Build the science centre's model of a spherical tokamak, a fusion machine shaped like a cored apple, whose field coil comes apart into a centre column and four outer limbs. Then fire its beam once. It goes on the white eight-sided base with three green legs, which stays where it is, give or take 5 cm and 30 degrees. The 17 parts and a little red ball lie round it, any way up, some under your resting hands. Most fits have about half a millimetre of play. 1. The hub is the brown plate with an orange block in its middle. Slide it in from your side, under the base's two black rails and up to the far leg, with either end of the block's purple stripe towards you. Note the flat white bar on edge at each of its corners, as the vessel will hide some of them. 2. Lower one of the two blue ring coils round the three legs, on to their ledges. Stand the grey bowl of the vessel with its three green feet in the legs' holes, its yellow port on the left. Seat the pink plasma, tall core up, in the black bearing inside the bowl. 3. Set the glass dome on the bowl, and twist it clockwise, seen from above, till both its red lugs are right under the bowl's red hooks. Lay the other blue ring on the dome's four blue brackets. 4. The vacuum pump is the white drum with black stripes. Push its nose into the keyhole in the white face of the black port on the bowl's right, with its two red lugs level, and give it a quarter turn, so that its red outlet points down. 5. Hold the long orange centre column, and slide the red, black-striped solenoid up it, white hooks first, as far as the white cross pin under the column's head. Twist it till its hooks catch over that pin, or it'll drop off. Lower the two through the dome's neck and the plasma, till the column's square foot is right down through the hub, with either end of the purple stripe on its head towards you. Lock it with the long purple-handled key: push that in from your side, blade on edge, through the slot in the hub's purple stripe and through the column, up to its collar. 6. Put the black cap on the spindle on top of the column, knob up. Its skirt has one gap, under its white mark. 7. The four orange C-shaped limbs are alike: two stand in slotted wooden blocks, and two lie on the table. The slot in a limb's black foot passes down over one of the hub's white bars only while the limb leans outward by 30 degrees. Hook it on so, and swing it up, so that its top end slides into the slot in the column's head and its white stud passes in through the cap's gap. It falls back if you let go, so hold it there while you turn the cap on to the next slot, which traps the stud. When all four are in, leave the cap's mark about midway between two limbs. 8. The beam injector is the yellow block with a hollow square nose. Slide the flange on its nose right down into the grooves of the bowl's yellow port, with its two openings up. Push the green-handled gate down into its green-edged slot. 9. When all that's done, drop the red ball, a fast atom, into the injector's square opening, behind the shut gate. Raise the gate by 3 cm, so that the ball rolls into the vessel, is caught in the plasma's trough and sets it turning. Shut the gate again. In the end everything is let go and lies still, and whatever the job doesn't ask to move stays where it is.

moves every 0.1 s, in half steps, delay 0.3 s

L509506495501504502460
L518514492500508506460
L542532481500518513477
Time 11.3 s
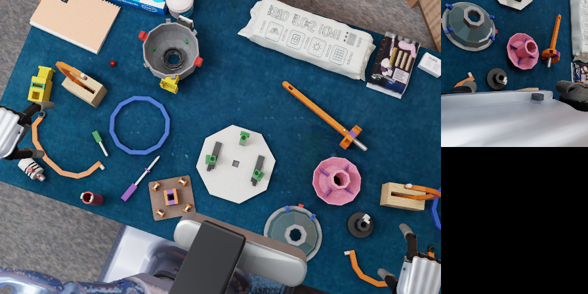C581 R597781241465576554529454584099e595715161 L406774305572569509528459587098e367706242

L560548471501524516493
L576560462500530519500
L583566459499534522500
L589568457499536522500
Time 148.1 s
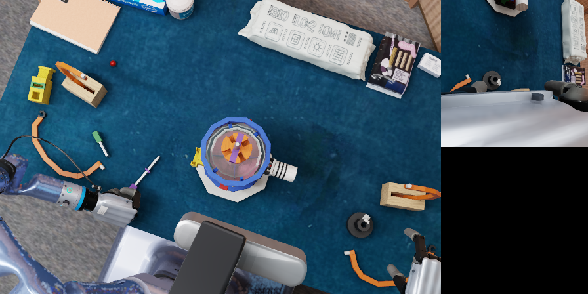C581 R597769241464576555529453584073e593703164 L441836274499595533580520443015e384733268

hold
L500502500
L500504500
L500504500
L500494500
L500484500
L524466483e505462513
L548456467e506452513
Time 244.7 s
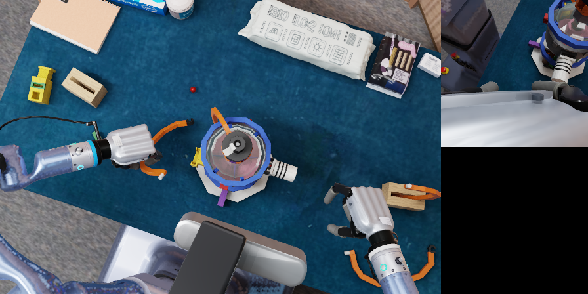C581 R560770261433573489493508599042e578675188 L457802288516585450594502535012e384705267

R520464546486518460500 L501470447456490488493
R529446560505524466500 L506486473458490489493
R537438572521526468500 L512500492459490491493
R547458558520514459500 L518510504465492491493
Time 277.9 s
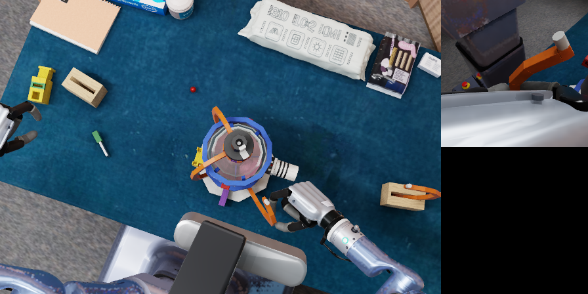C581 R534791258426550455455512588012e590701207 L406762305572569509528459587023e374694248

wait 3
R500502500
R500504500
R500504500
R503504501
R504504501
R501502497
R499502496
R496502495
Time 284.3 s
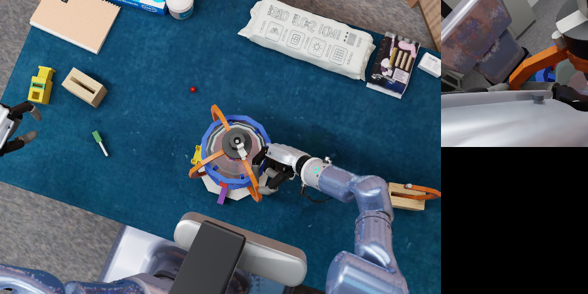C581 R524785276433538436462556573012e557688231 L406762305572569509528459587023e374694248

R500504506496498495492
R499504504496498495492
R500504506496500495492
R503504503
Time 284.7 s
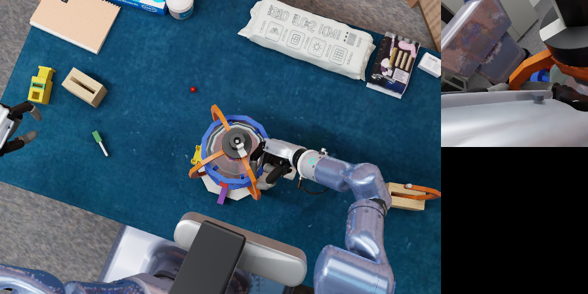C581 R523784278434537434463560571012e554689233 L406762305572569509528459587023e374694248

R504504501
R504506499
R504506499
R504506501
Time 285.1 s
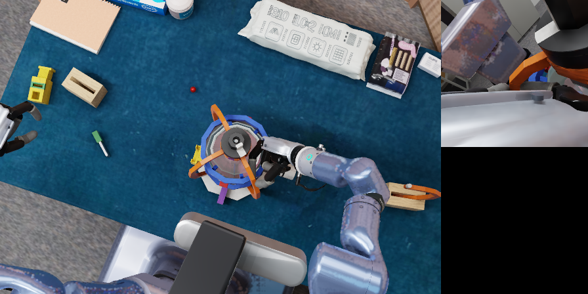C581 R523784279435536433463562570012e552690234 L406762305572569509528459587023e374694248

R504504501
R504504499
R504506499
R504506501
R504504501
R504504499
R504504499
R504504501
R504504501 L510500499501504502522
R504504499 L521498499502508506522
R504504499 L547496497506520511511
R503504501 L570494495508528516500
R503504501 L591490494511534520500
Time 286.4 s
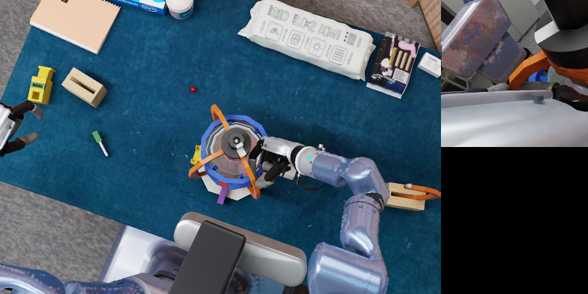C581 R523784279435536433464562570012e552690234 L407762305571570508530459586036e374693248

R504504499 L601488493512536521500
R504504499 L606488494512538521500
R504504501 L606488494512540521500
R503504501 L605488492512540523500
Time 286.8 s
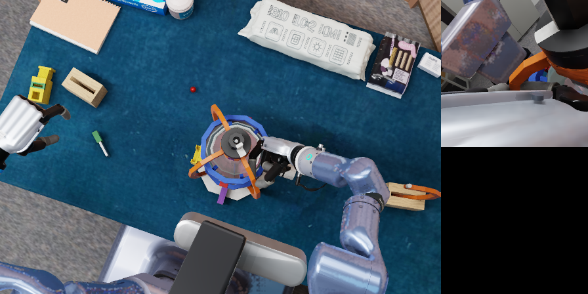C581 R523784279435536433464562569012e552690234 L422761304561579499553460575041e378689250

R502504499 L605488492512540523500
R504504499 L607488491512540523500
R504504501 L605490492513540525500
R504504501 L606490489513540525500
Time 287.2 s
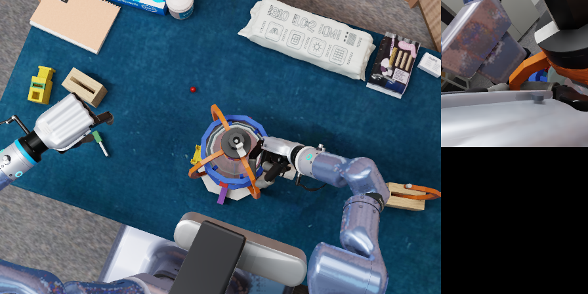C581 R523784279435536433464562569012e552690234 L443759303545589491577466553041e384682252

R502504499 L607488491513540525500
R502504499 L605488492515540525500
R504504501 L602486497517540524500
R504504501 L604488496515540525500
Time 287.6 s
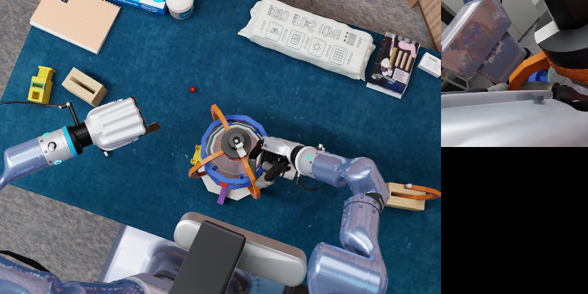C581 R523784279435537433464562569012e552690234 L464757301526596488594478526041e392677254

R502504499 L606486500517540524500
R502504499 L606484500517538524500
R504504501 L606484500517538524500
R504504501 L604488503518540523500
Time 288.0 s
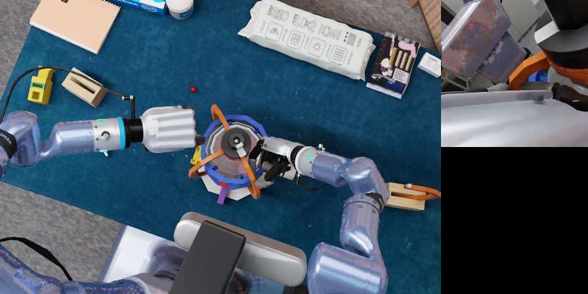C581 R523784279435537433464562569012e552690234 L485756298505600491600495497041e402675259

R502504499 L601496506518538523500
R502504499 L570522508513524514500
R503504501 L535548511509508508500
R504504501 L503552509502494506500
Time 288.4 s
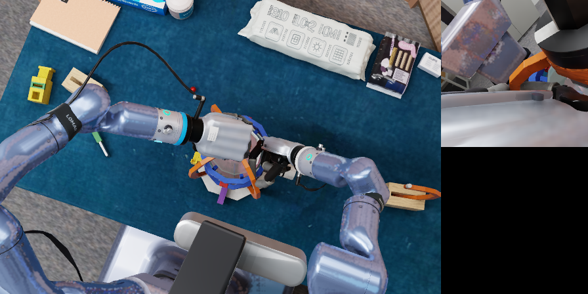C581 R523784279435537433464562569012e552690234 L506755296486599502594514469041e419675266

R504504499 L494540506501490502500
R502504499 L491532505500488500500
R503504501 L496526499498490501500
R503504501 L497518497498494501500
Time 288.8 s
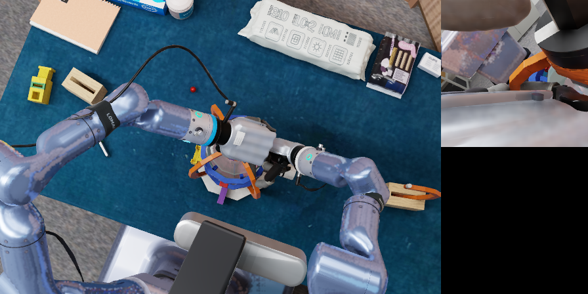C581 R523784279435537433464562569012e552690234 L513762298481598508591521465041e429678270

R502504499 L499510498
R502504499 L501504497
R503504501 L503502497
R504504501 L503500497
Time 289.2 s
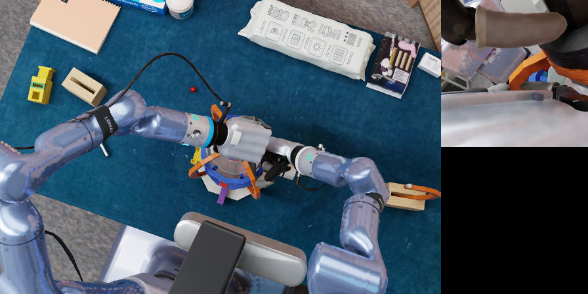C581 R523784279435537433464562569012e552690234 L512767299480598507593521471041e428679271

R504504499 L503500497
R502504499 L503500497
R503504501
R503504501
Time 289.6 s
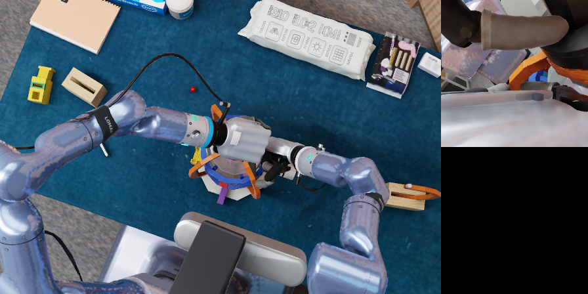C581 R523784279435537433464562569012e552690234 L512767299480598506593521471041e428680271

R502504499
R502504499
R503504501
R503504501
R504504499
R502504499
R503504501 L500500500500498500460
R503504501 L500500500500498500460
R502504499 L500500500500500500472
R502504499 L500500500500500500472
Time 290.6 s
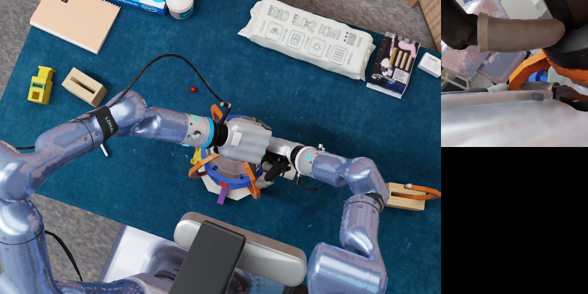C581 R523784279435537433464562569012e552690234 L512767298480598506593521471037e428680271

R503504501 L500500500500500500472
R503504501
R502504499 L501498502500496500490
R502504499 L501498502500490500490
R503504501 L500500500500486500490
R503504501 L500500500500470500490
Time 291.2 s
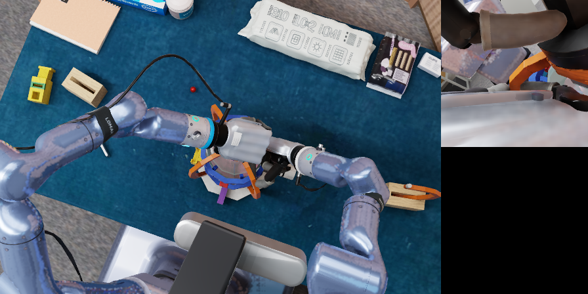C581 R523784279435537433464562569012e552690234 L512767298480598506594521472033e428679271

R502504499 L500500500500456500490
R502504499 L499500498501450502490
R502504499 L499498498501448502490
R502504499 L497498499500448500490
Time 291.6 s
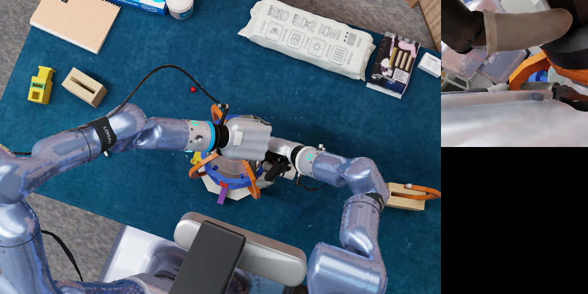C581 R523784279435537433464562570012e552690234 L512767299480598502597520488033e425679271

R502504499 L498498501500446500490
R502504499 L497498499503448501490
R502504499 L497498499503450503490
R502504499 L496498501503450503490
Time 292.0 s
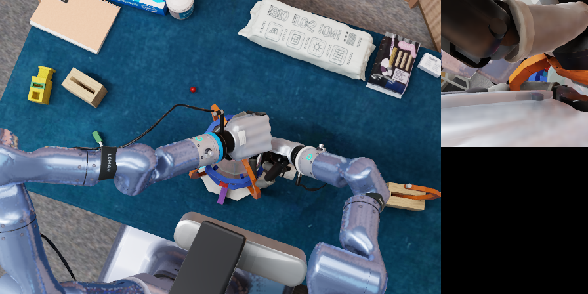C581 R523784279435537433464562570012e552690234 L513767299480598494595521524033e422689277

R502504499 L499500503503450501490
R502504499 L497500503503450501490
R502504499 L497500503501450504490
R503504501 L497500503501448504490e586498462
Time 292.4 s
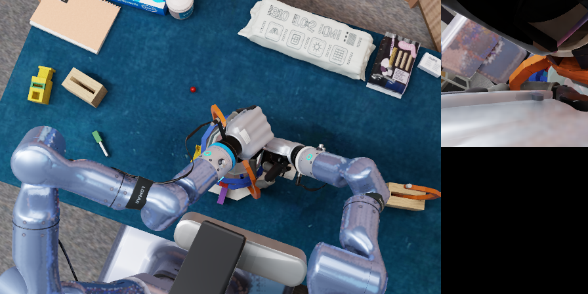C581 R523784279435537433464562569012e552690234 L513767298484598487579521558033e436691278

R503504501 L497500503501446502490e583502457
R503504501 L498498505503454501490
R503504501 L498500505503458501490
R503504501 L497500503501470502490
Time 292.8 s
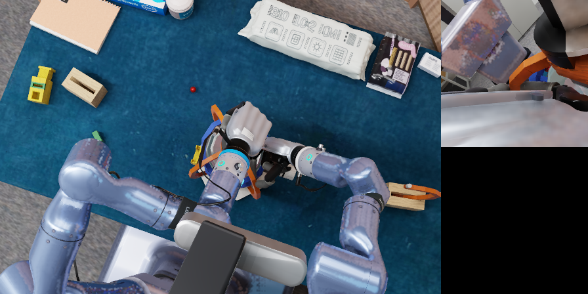C581 R523784279435537433464562569012e552690234 L513767298489598482552521583033e454692272

R503504501 L497500503500482500490
R503504501 L497500503500492500490
R503504501
R503504501
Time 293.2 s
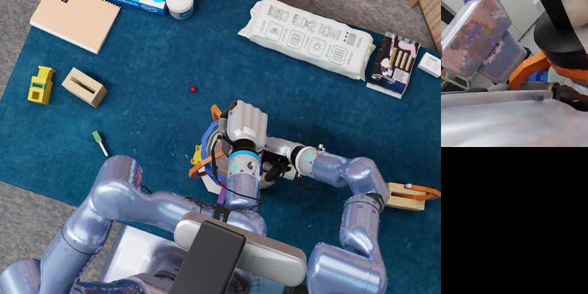C581 R523784279435537433464562569012e552690234 L513767299494598480530521593033e464694266

R503504501
R503504501
R503504501
R503504501
R503504501
R503504501
R503504501
R503504501
R503504501
R503504501
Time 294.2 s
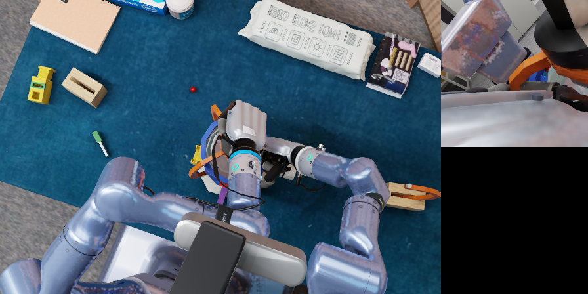C581 R523784279435537433464562569012e552690234 L513767299494598479528521593033e465694266

R503504501499500498515 L500500500500500500520
R503504501499500498515 L500500500500500500520
R502504499500500500511 L500500500500500500515
R501500502500500500505 L502500499500500500505
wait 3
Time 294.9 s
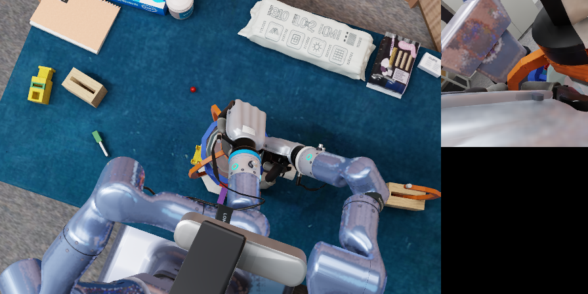C581 R523785279435537433464562569016e552690235 L512767299494598480528521594041e465694266

R503496503 L501492497
R508494510 L501486497
R522490522 L502468499
R533486529 L504454499
